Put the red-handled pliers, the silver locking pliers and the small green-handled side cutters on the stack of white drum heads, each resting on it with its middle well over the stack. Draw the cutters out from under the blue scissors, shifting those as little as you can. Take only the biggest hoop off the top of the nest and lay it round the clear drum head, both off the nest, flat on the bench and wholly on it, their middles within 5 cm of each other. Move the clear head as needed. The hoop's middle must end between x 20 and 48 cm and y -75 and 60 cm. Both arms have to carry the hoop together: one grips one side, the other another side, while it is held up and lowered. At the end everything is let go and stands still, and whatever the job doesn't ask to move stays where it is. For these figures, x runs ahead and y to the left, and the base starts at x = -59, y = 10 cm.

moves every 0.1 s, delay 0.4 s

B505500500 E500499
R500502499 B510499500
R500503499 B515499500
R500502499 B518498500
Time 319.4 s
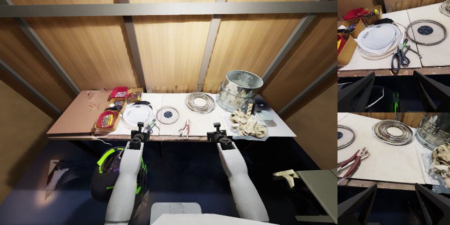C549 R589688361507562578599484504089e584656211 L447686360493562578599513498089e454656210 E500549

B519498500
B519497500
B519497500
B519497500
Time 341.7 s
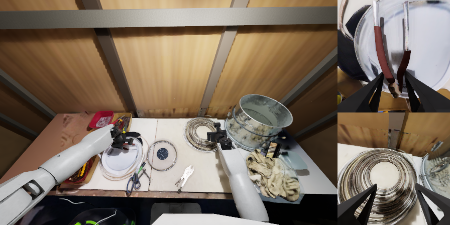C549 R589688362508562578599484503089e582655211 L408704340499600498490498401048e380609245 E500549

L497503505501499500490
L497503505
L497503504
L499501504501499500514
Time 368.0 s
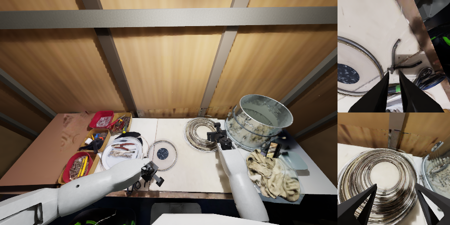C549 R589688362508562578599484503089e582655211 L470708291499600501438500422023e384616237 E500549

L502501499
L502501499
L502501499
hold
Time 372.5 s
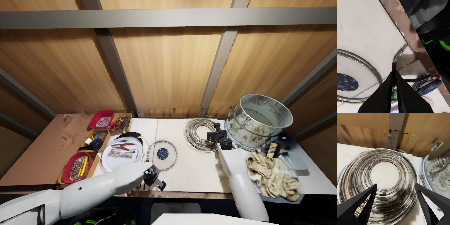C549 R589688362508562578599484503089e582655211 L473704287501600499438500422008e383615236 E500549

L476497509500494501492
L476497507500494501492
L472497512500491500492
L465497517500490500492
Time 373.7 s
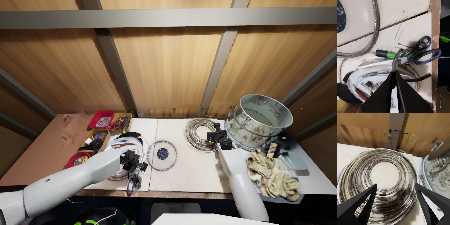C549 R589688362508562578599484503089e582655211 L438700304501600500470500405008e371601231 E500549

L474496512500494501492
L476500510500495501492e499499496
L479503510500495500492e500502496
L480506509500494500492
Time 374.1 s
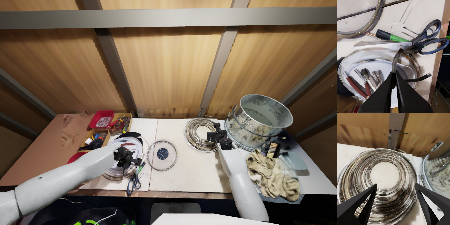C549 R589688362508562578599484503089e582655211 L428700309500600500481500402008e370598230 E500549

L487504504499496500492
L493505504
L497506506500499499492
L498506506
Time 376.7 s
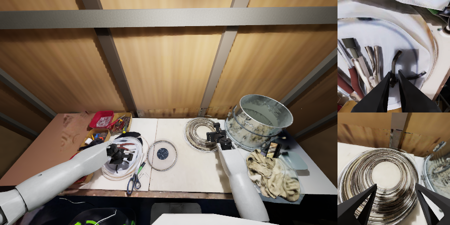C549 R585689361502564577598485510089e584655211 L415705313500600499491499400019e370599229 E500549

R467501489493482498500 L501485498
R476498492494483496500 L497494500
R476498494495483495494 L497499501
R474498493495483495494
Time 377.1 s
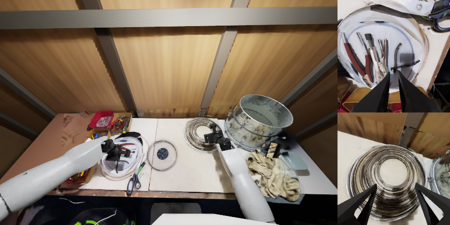C549 R575691357491570571595485527089e592653211 L413695315500600500492500400019e367593229 E500549

R474498493495483495494
R473498492495483495500
R474498494495483495500
R476498495495484494500
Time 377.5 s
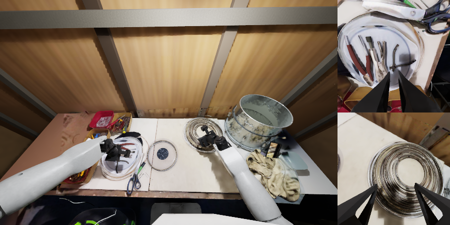C549 R564692353478577560585484551083e604650216 L413693314500600500491500400019e366592228 E500549

R475498495496483494500
R475498495496483494500
R475499496497484493494
R475498497497484493494e503491530
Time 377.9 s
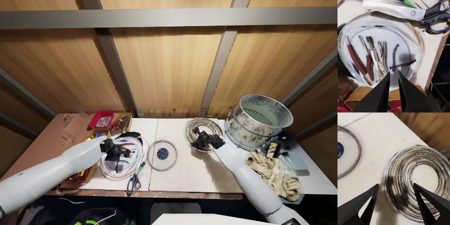C549 R549692348469583546568485572081e612646224 L413693314500600500491500400019e366592228 E500549

R473498496497484493495
R472498497498484494500
R471498496498483494500
R472497497498483493500
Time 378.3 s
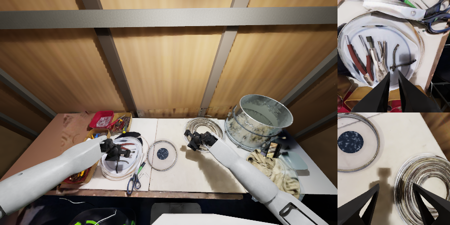C549 R538693343466588532547486587074e616642236 L413693314500600500491500400019e366592228 E500549

R472496499499484493500
R471496499500484493500e485494529
R468496497500483493494e481496527
R464498494500483494494
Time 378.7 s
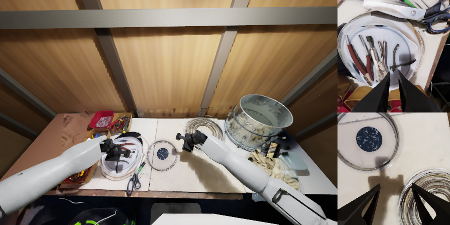C549 R526695338469593519523488597073e615639248 L413693314500600500491500400019e366592228 E500549

R466500492499484494495
R473498497500487495500
R480496502501490496500
R488502503501494498500
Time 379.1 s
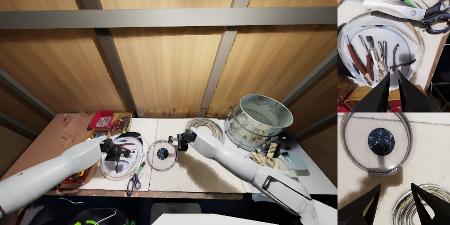C549 R514695335475596511498489599067e610636259 L413693314500600500491500400019e366592228 E500549

R493508501501497499500e488506498
R497512499500498498500e489509493
R496513494
R494510495499498500500
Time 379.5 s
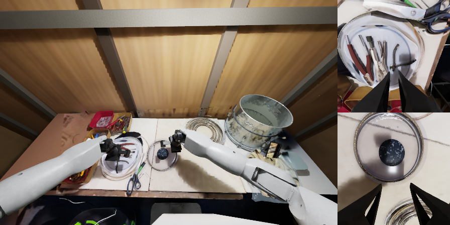C549 R505695334479598507483489598066e604635265 L413693314500600500491500400019e366592228 E500549

R495508498
R497508499500498499500
R497508499
R497505498e493505495
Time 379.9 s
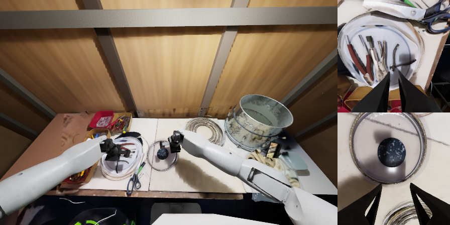C549 R504699333481598506481490598066e601636265 L413693314500600500491500400019e366592228 E500549

R498502500e495505494
R498501498
R499502497
R499501498
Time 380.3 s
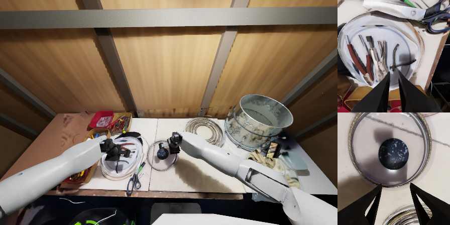C549 R504702333482598507479489597066e600637264 L413693314500600500491500400019e366592228 E500549

hold
hold
R486503504498493497500
R472506509496486495500
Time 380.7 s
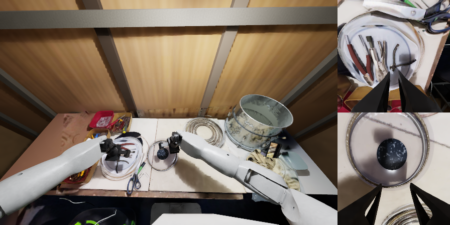C549 R504702333481598507479489597066e597637265 L413693314500600500491500400019e366592228 E500549

R473500512498489497500
R470493519500490497500
R470499517498487495500
R481503514498491495500
R472497513499490496500
R468500513498486494500
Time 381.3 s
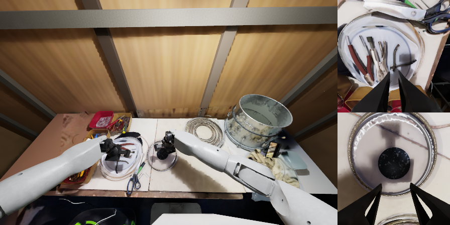C549 R494704335486599499463496593066e587635272 L413693314500600500491500400019e366592228 E500549

R478502513499490495500
R470497513499490496500
R467500513498487494500
R478502513499491495500
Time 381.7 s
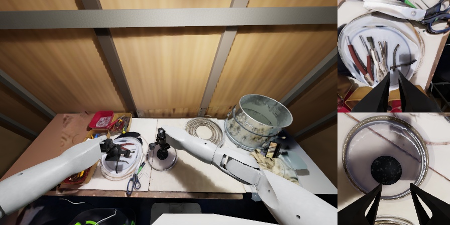C549 R486708339497600492448505585066e574631279 L413693314500600500491500400019e366592228 E500549

R469499511499489495500e449481508
R466502512499486494500
R473509511500489494500e437478499
R477512508500492496500e444482494
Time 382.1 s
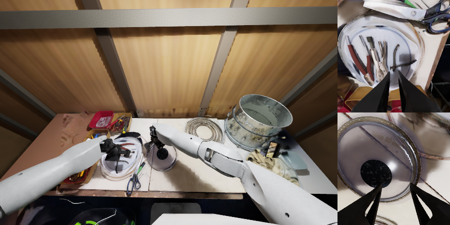C549 R477709343504599490437510577066e557625284 L413693314500600500491500400019e366592228 E500549

R487512503500496498500e464490494
R495509499
R505506495
R512505491500500500500
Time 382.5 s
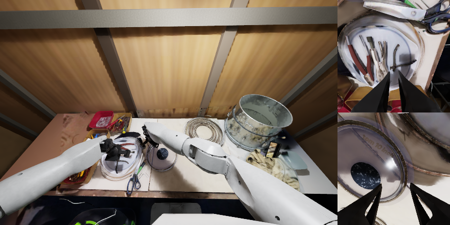C549 R468712346512599490428516568066e540620285 L413693314500600500491500400019e366592228 E500549

R516505488
R519504488
R524502489501501499500
R529501491501503500500
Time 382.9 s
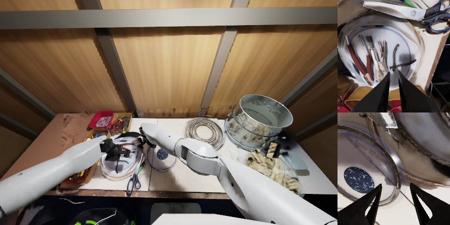C549 R466714344511599490426515566066e536619283 L413693314500600500491500400019e366592228 E500549

R534502493500506500500
R538503493499508499500
R535503494500509499500
R529502495500508500500
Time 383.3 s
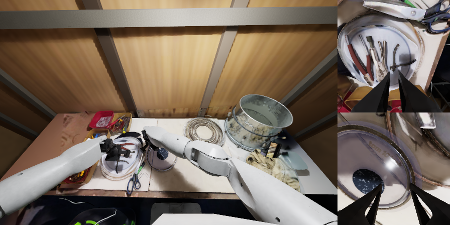C549 R473714339511599491427514567066e549624284 L413693314500600500491500400019e366592228 E500549

R522501495500506500500
R514500498500504500500
R510500498500503500500
R509499498500504500500e512498502
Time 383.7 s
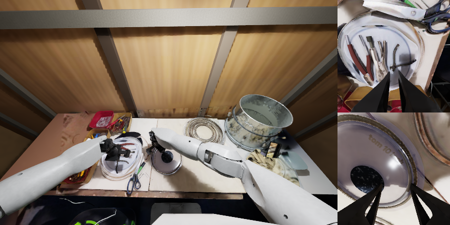C549 R486715336511599490435515574066e563628283 L413693314500600500491500400019e366592228 E500549

R509499498499504500500e512498503
R512500500500503500500
R511499502501503500500
R511499501500503500500
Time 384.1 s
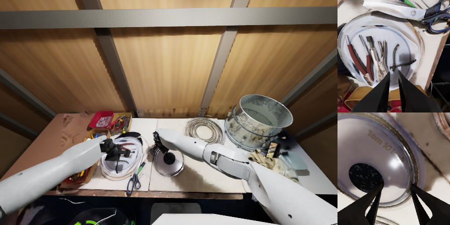C549 R489715334510599489438515577066e569629282 L413693314500600500491500400019e366592228 E500549

R509499500500503500500
R507500500
R504500500
hold
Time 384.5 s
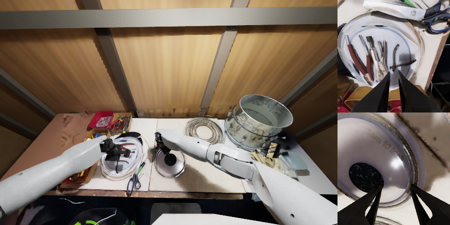C549 R493715334510599488441515579066e573629282 L413693314500600500491500400019e366592228 E500549

hold
hold
R505488503 L513501507500505500500
R508476506 L527502514500510500500
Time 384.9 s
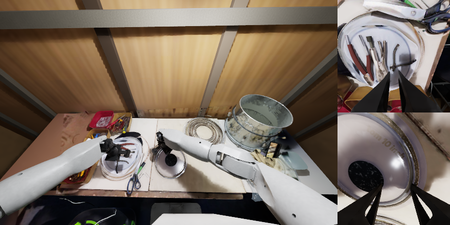C549 R494715334510599488442515580066e574629282 L413693314500600500491500400019e366592228 E500549

R510470509 L537502521501513499500
R520475514502500500495 L543502520501513498500
R530484512502499501495 L540502520501512499500
R537491507 L537501520501512499500
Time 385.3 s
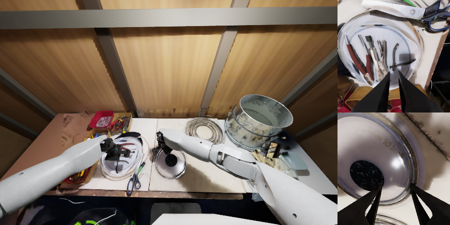C549 R495712333510599487442517580066e577628283 L414693316498600499487499401019e368594230 E500549

R541497505501498500500e537490502 L537501521501512499500
R541499505501497500500e536488501 L537501520501513499500
R540498508502497500500 L537501520501513499500
R539496511502498501491 L538501520500512499500
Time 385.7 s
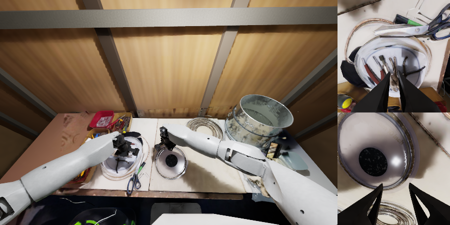C549 R504703337508599489442514580061e587625284 L430694323499600500469499405019e374602238 E500549

R540497509502497501491 L537501521500512500500
R540498507502497501495 L538501521501512500500
R540499506502497501500 L538500520501513499500
R540498506 L538501519501513499500
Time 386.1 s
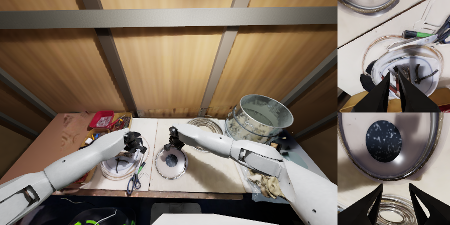C549 R519704338509599490439513578056e600622283 L443695330500600499453499412019e381609246 E500549

R539498506501498500500 L537501520501512500500
R539498507501497501491 L538500520501512500500
R538498506501497501491 L539500520501513499500
R540498506502498501495 L538500520500513499500e530512521
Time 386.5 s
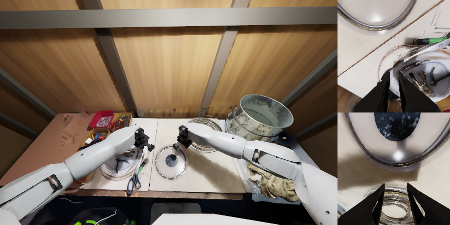C549 R535703340508599492435511576051e612619280 L456696337500600500439500421019e390614255 E500549

R540498506502498501500 L536500520500512500500e531511521
R540498506501497501500 L538501518501512500500
R539498506501497501500 L538500519501512500500
R539498506501498501491 L538499520501513500500
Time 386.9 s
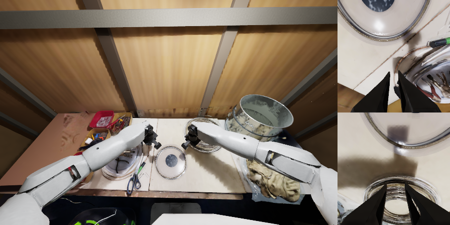C549 R549703342507600494432509573042e622615277 L469696344500600499426500433019e400618264 E500549

R539497506501498501491 L538500520501513500500
R539498506501497500495 L538500519501512499500
R539498506502497500500 L538500519500512499500
R539497507502498501500 L538500519500513500500
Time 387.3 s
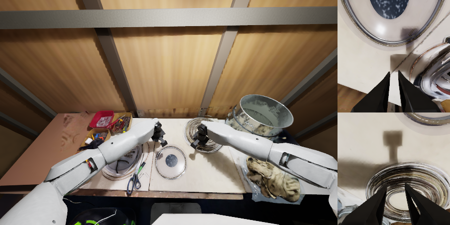C549 R564702344505600495429507570038e631611273 L482697351500600500416500446019e411620272 E500549

R541497506501498501500 L539499520501513500500
R541497507501498501491 L540499520501512499500
R540498507502498501491 L539499519501512499500
R540498507502497500500 L538500518501512500500
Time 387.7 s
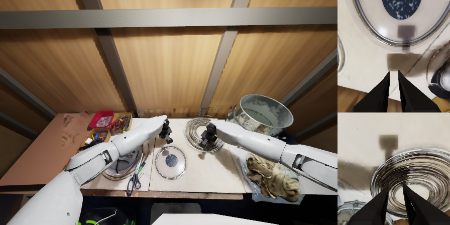C549 R578702345504600497426505567032e639607269 L495699357499600499408499461019e423621280 E500549

R541497506501497500500 L539499518501513500500
R541497507501498500500 L540499519501513499500
R541497507501498501500e511495489 L539499519501513499500
R538502506501498501492e508498490 L538499519500512500496
